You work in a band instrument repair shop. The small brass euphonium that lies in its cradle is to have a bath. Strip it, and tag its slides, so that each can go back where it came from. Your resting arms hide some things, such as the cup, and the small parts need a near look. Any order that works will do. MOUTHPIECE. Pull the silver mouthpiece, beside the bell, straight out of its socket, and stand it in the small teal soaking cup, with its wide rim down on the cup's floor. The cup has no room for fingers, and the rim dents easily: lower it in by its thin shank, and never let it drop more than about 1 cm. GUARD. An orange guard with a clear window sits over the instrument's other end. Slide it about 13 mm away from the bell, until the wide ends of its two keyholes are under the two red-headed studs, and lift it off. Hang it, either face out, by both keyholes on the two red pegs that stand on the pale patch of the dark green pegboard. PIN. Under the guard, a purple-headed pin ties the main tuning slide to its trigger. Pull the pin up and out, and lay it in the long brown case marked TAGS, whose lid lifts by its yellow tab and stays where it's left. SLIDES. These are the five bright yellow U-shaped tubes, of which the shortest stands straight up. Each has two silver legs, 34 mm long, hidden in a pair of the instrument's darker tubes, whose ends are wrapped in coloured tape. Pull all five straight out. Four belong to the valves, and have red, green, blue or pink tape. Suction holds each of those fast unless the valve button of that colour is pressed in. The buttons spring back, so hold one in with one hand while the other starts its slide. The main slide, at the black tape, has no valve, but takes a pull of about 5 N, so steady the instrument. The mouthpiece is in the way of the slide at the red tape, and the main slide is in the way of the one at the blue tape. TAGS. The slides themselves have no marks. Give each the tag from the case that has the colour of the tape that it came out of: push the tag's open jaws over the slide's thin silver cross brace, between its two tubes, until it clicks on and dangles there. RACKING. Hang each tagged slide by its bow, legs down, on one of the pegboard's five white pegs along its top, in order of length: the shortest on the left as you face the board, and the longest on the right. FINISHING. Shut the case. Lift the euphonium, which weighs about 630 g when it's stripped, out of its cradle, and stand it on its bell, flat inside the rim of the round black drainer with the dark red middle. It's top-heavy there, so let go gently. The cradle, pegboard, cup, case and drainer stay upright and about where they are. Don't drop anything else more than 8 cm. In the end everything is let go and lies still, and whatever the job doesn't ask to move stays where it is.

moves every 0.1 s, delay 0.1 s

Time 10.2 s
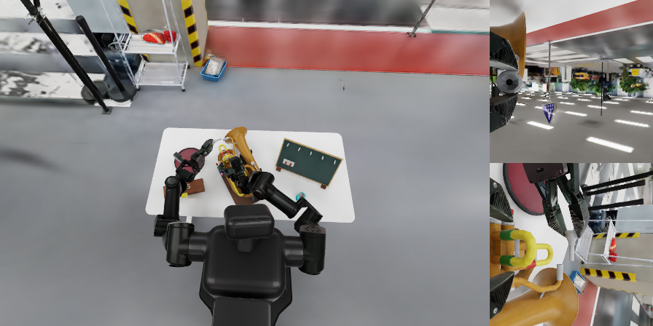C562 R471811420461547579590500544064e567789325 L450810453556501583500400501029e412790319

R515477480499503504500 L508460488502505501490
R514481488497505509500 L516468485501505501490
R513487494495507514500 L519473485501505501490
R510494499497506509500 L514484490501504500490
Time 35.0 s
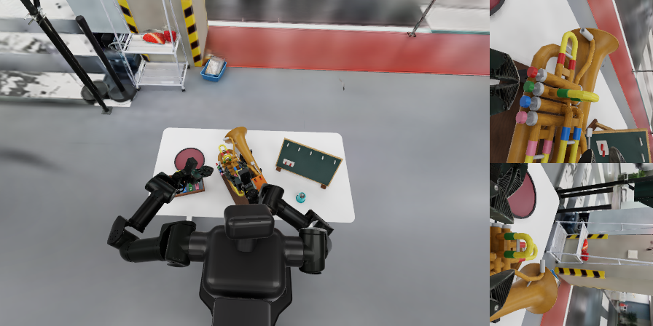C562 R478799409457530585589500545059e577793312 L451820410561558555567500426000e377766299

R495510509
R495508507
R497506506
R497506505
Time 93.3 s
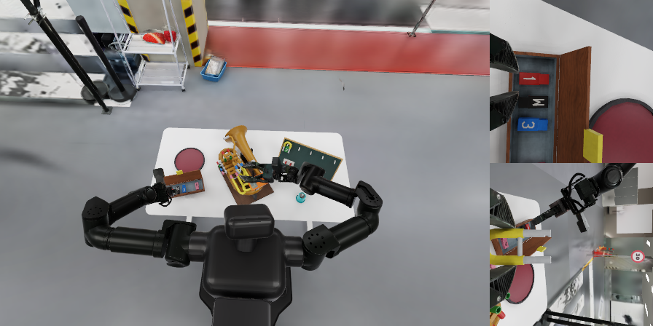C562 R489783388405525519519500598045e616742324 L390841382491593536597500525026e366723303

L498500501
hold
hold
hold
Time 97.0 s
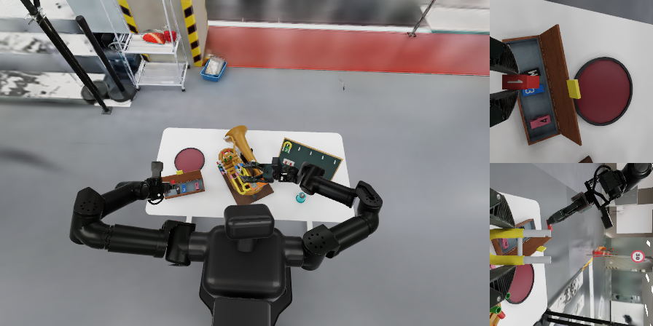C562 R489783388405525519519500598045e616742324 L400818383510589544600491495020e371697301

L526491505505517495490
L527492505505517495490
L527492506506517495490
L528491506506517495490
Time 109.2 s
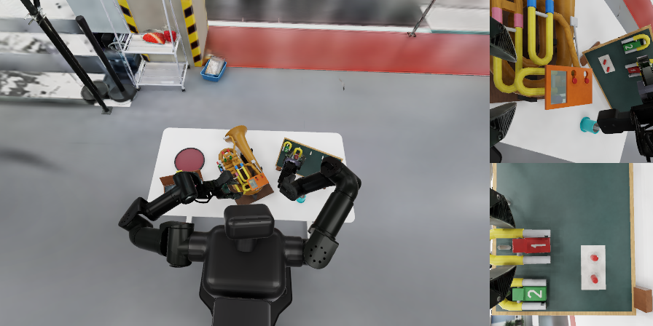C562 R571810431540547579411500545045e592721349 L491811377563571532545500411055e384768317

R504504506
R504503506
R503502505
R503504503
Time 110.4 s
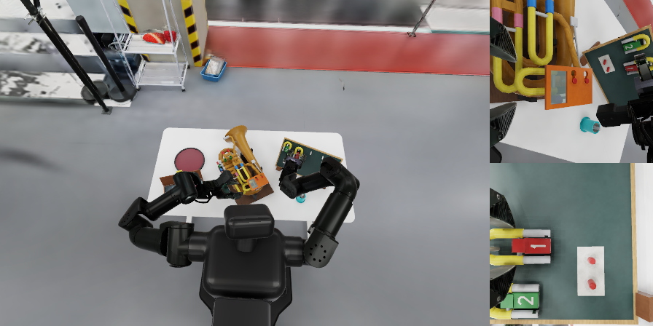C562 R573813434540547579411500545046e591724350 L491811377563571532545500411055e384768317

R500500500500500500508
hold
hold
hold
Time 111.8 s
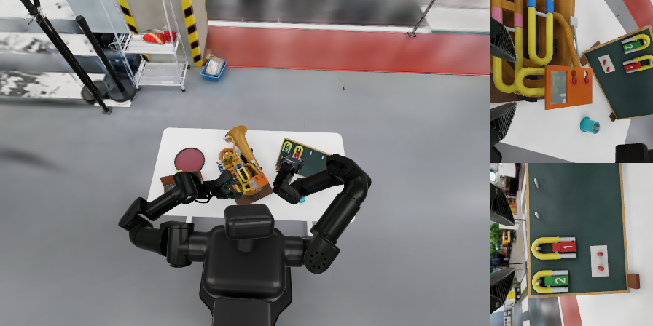C562 R563793415540556572413499550055e595706344 L491811377563571532545500411055e384768317

R480491493489505514506e518501487
R481494493489506514508
R482496493488506514505
R482496493488506514506
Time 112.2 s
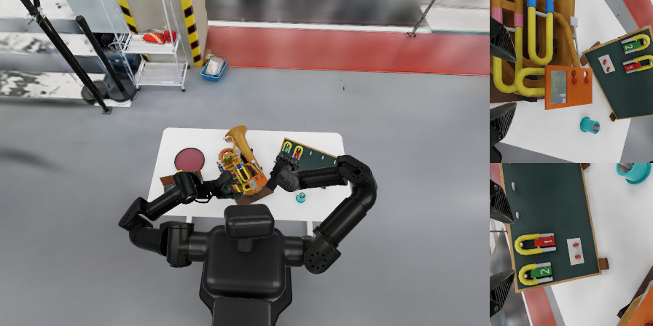C562 R556792410533576556419493558061e601706339 L491811377563571532545500411055e384768317

R483496494489506514500
R483497494489506513505
R483497493488506513500
R483497493488506513505
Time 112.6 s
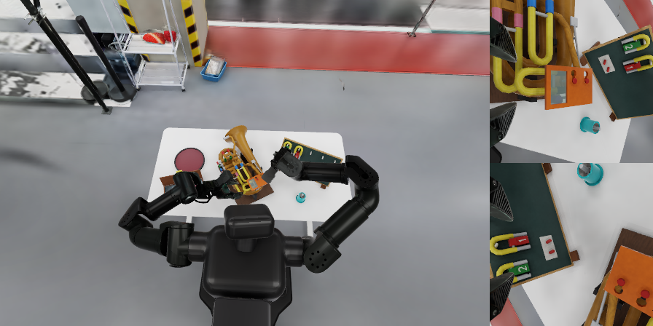C562 R549791406521590538426489567067e604708338 L491811377563571532545500411055e384768317

R484497493488506513500
R484498493487506513506
R484498494487507513500
R484498493488507513506
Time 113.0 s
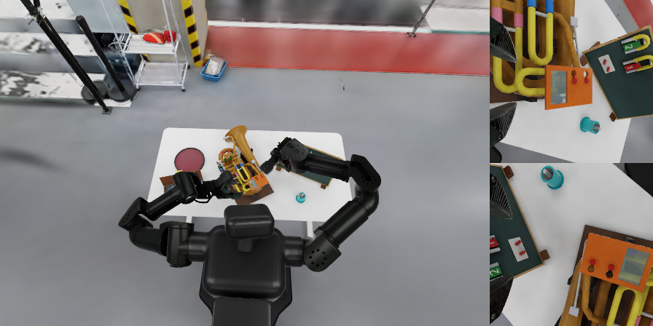C562 R542791402505598519435489575072e604711338 L491811377563571532545500411055e384768317

R484499492488506513500
R485499492487506513505
R485499492487507513500
R485499492487507513505
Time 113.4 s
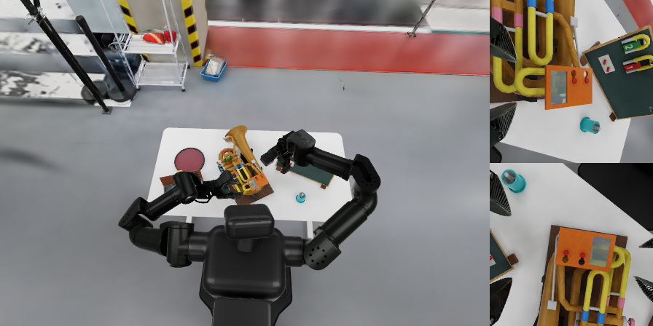C562 R535791397487599501444492582077e605714338 L491811377563571532545500411055e384768317

R485499492487506512500
R484504491487506512506
R481509489487506512500e500522503
R484516492492504507500e499521503
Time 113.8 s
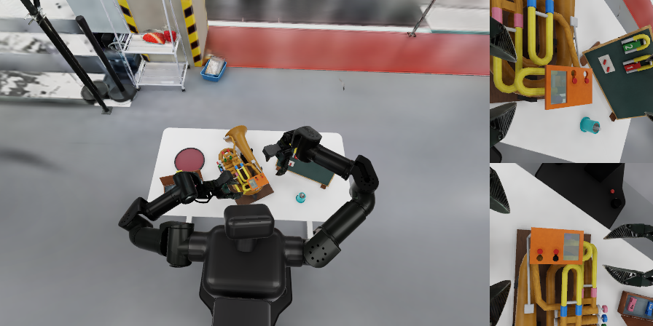C562 R528792393468593484452498588083e605719339 L491811377563571532545500411055e384768317

R489518495498502503500
R491515496
R494512496
R496511497
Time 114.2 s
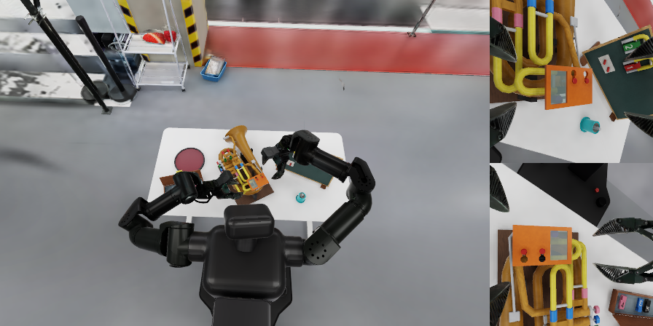C562 R523798391463591482455499589085e604725340 L491811377563571532545500411055e384768317

R496510497
R497509497499500500500
R497508498
R497507499
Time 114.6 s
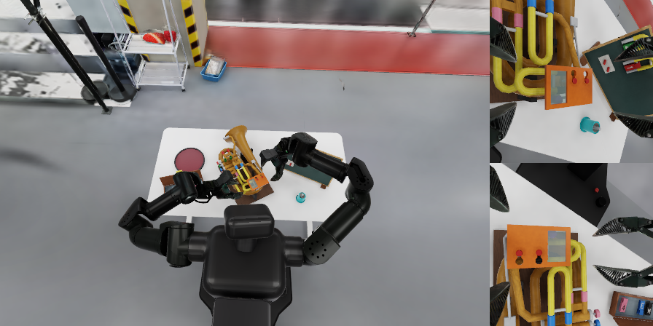C562 R522801390463591481455500589085e604726341 L491811377563571532545500411055e384768317

R496507498
R498505499
R499503499
hold
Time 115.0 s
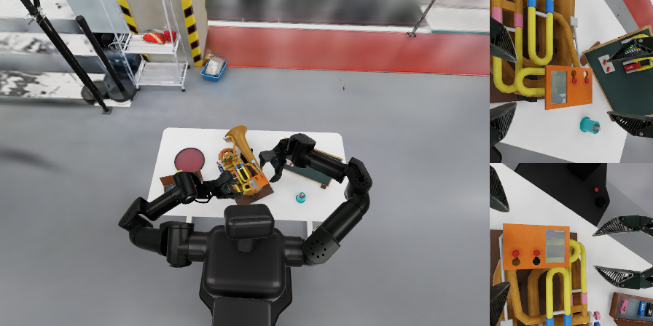C562 R521803390463591481455500589085e603727341 L491811377563571532545500411055e384769317

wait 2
R498507499 L508508505
R496511498 L515514509
R496510497 L517514506499500500500
R496509497 L513512504
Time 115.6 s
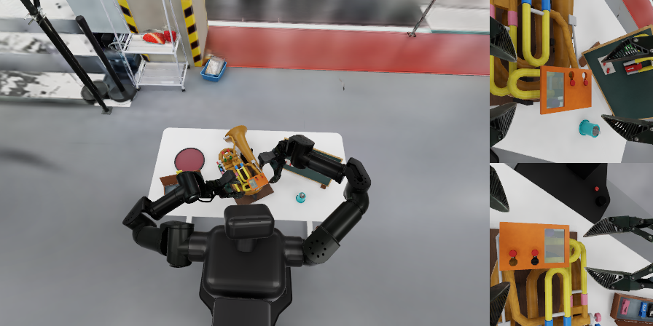C562 R520806390463591481455500589085e603728342 L494814380563571532545500411055e387771319

R496509497 L510510504
R497509497 L508509504
R497507498 L507507503
R497507498499500500495 L505504501500500500477
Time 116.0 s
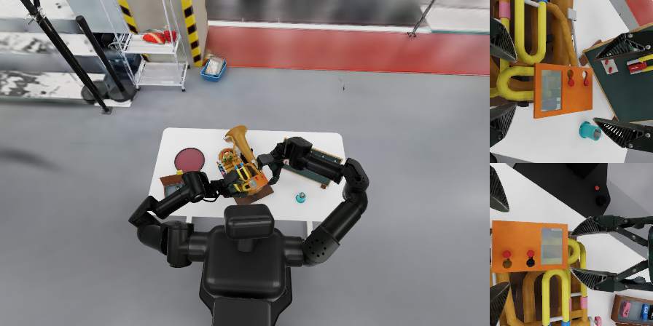C562 R518809389463591481455500589085e602729342 L498819381562571532546500411055e391774321

R498507498499501500495 L503501500500500499477
R498507498 L501499500500500500482
R497507498 L501500500500500500487
R497506498 L501500500500500500487
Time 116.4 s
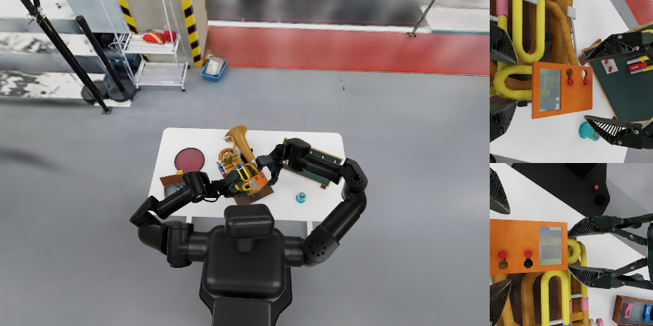C562 R518812388462591481455500590080e601730343 L499819382563571532546500411046e391775321

R499504499500500500476 L500500500500500500487
R500501500500500500476
R500500500500500500481
R500500500500500500489
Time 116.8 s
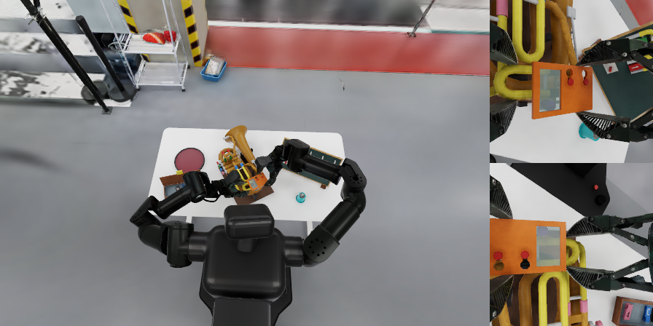C562 R517813388462591481455500589068e601731343 L499819382563571532546500411046e392775321

R500500500500500500489
R500500500500500500489
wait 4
R501500498
R501501497
R502501495
R503501493
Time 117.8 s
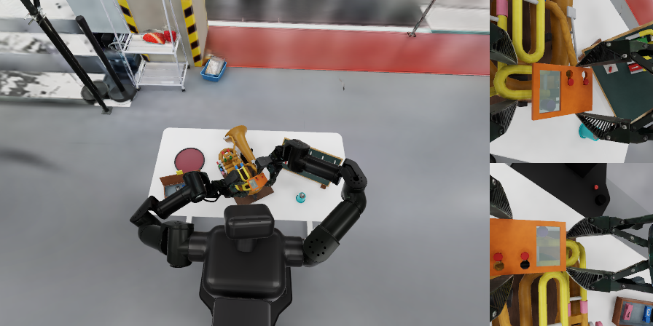C562 R517813387462591481455500590068e602731342 L499819382563571532546500411046e392775321

R504501492
R503501494
R502500496
R502500498
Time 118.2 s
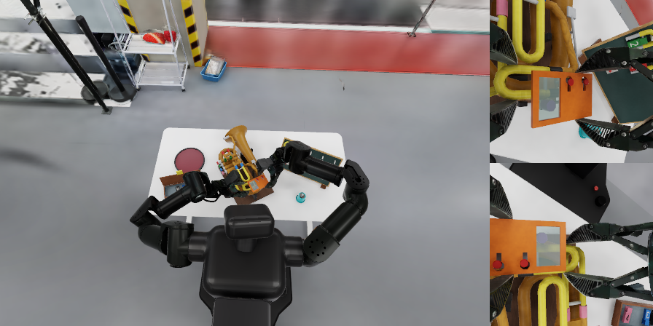C562 R518813385462591481455500589068e603731341 L499819382563571532546500411046e392775321

R502500499
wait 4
R500499500
R500497500
R500496500
R499495501
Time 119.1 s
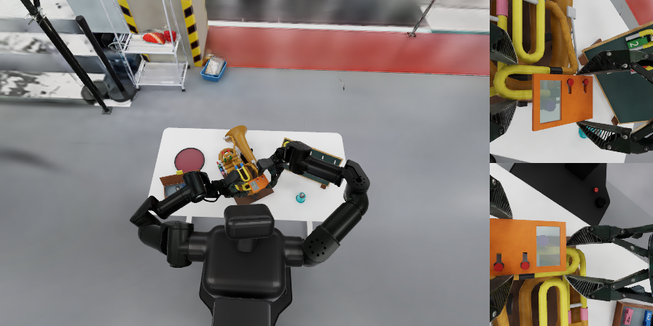C562 R519813385463591481455501589068e603731341 L499819382563571532546500411046e392775321

R499491501
R499488501
R498490501
R498495502
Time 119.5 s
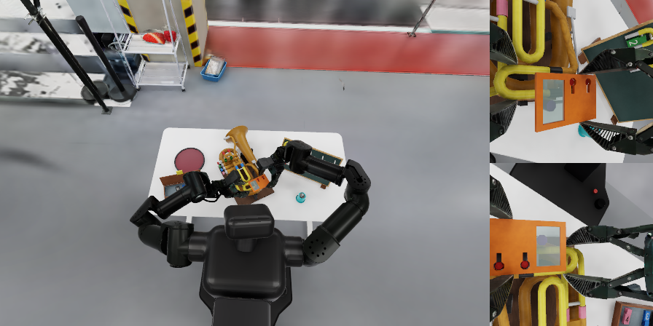C562 R519810385463591480455501589068e604730341 L499819381563571532545500411046e392775321

R499498501
R499498501
R499498501
R499498501
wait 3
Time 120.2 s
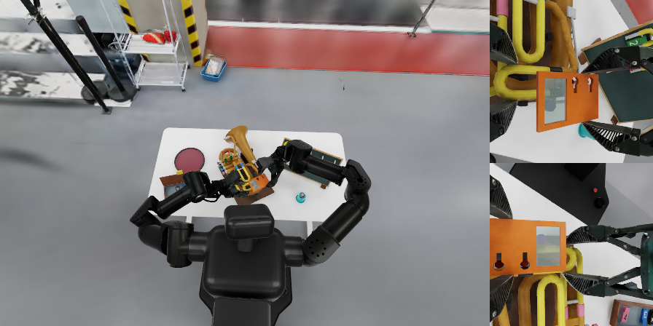C562 R518810385462591481455500589068e604729340 L499819381563571532545500411046e392775321

hold
R512497508506505500490 L500500500500500500514
R524494516513510500490 L500500500500500500511
R531492519515511500490 L496491497500500500508
R530492517514510501490 L493482493
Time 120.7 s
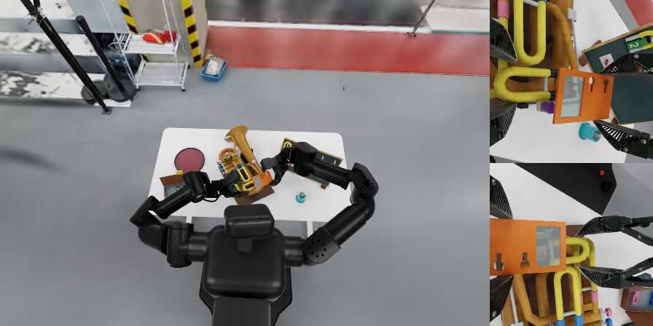C562 R525808390461592495464489593068e610728335 L498819382562571533546500411054e391774321

R530493518514511501490 L493477492501501498500
R531494517514512500490 L494477492501501497500
R528497516514511500490 L508483490504500492487
R525499517514511500490 L520489490507500487487
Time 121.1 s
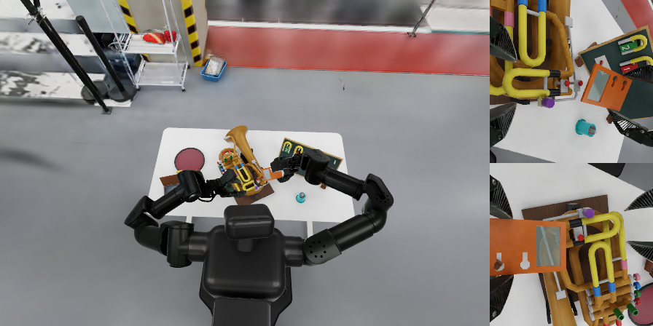C562 R537804398463590522479469593068e618728323 L495810380565568535546501411054e387772318

R521505516514511500490 L525498483506502486478
R518509515514511500490 L525500483505502486484
R515515513513511500490 L516502486502501491489
R512517514513511500490e501517495 L506504490499501497500
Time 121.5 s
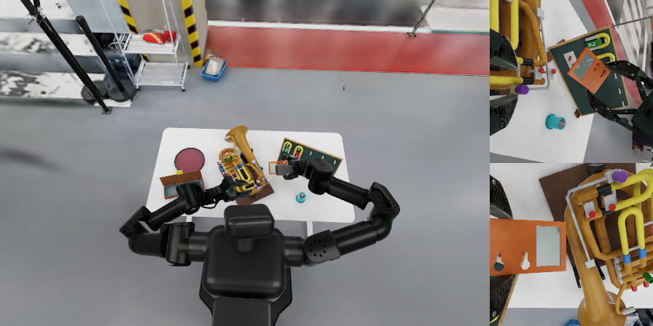C562 R546805406469582548495449586068e622730316 L504807377576551540546501411033e384773308

R510519513513511501490e499519498 L502500496
R509518514513510501490 L502499498
R510519513512510500490 L503499498
R509519514513511500490 L503499498
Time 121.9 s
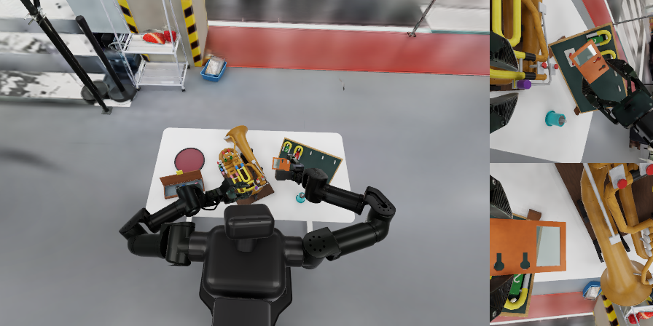C562 R552811414479570569508431572068e621737316 L504808376576550540546501411030e383773306

R505514507507506500490 L502499498
R503513505505505501490 L502499498
R506509512509507501490
R506514508507506500490
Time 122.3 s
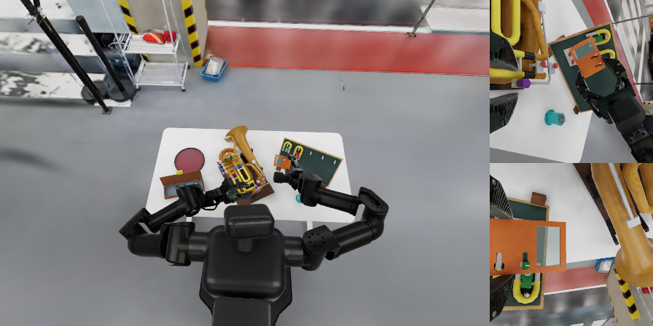C562 R555815419487559580516422560068e619742318 L504808376577550540546500411030e383773306

R502509504504503500490
R502507504503503500490
R503506506504504500490
R503507505504504500490
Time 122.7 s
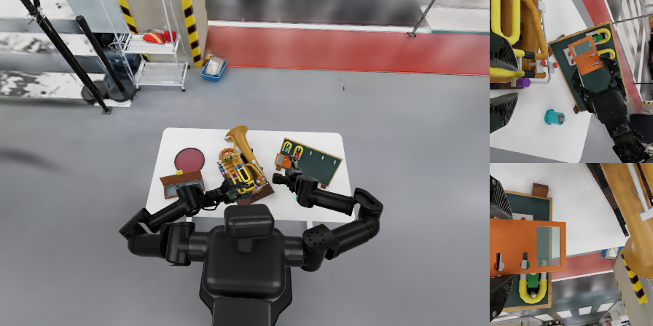C562 R557818421493553585520417553068e617747319 L504808375577550540546500411030e383773306

R503507504504503500490
R503507504504503500490
R502507504504503500490
R501505503503502500490
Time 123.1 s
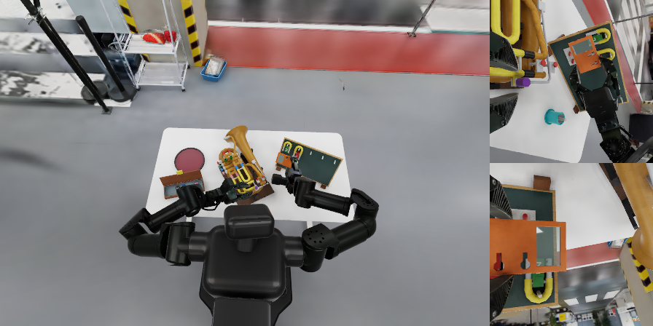C562 R559820423497547588522414546068e615750320 L505808375577550540546500411030e383773306

R501504501
hold
hold
hold
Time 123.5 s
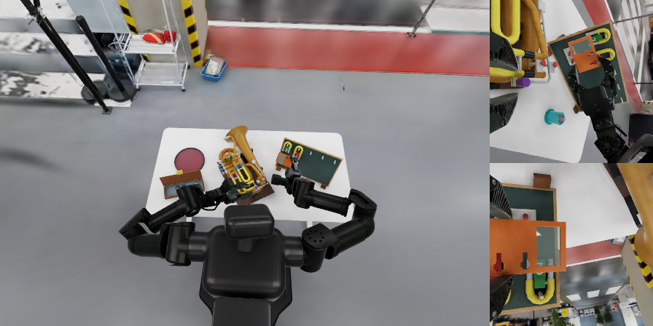C562 R559821424498545589522413545068e615752321 L505808375577550540546500411030e384773307

R498515497500499501490 L507505504
R497530494 L514510508
R499526493499499500490 L510508506
R498523493499498500490 L508507505
R498521495 L509508507
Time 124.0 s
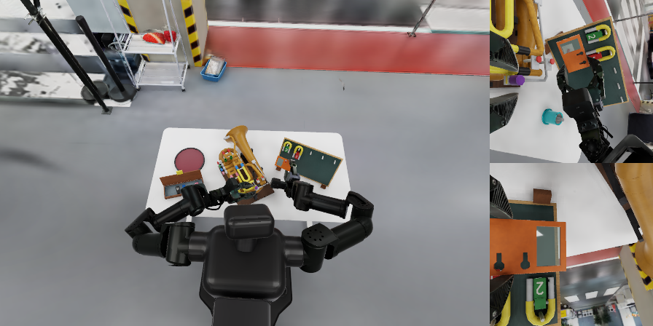C562 R558828422496545589523413544068e613755320 L509810377577549539546500411030e388777308

R499525492499499499490 L509509506
R498516495 L505506504
R499513499 L501503502500501501476
R500512501500499500490 L499501502500501501476
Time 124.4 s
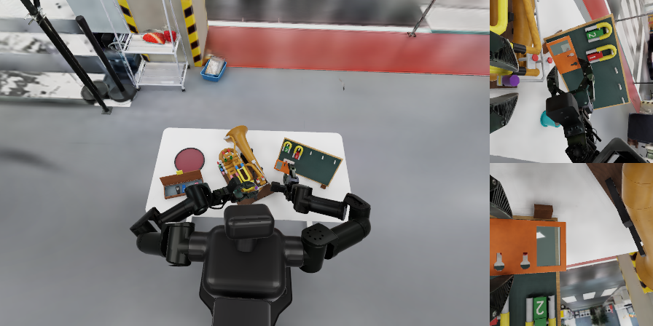C562 R558836421496545589522413545068e612758320 L512812378578550539545500411027e391780310

R500511501 L498501502500500501483
R501510500 L498502501500499501492
R500508500 L499502501500499501492
R501506502 L499502501500500500492
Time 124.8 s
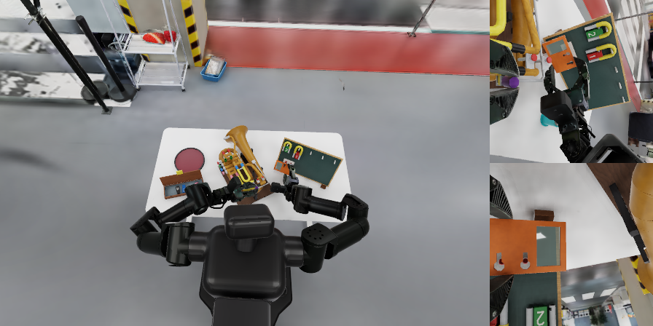C562 R558839422495545589521413545068e611759321 L512812379577550539545500411015e391779311

R502505504 L498502501
R502504505 L498502501
R501503503 L499502501
L499501501
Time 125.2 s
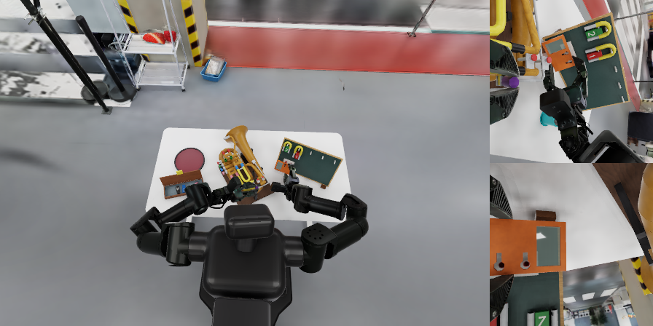C562 R559841423495545589521413545068e611760321 L513812379578549539545500411015e391779310

L499501501
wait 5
R500500502 L499495500
R500501504 L499489500
R501502506 L500486500
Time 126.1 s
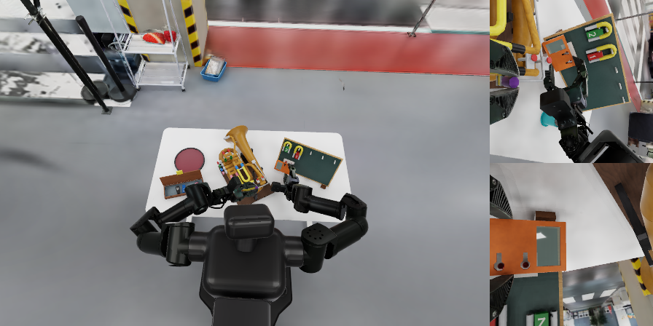C562 R559841424495545589521413545068e610760321 L512812379577550539545500411015e391779311

R502503506 L502483501
R503502505 L504482501
R502501503 L505486499
R501501503 L505487498
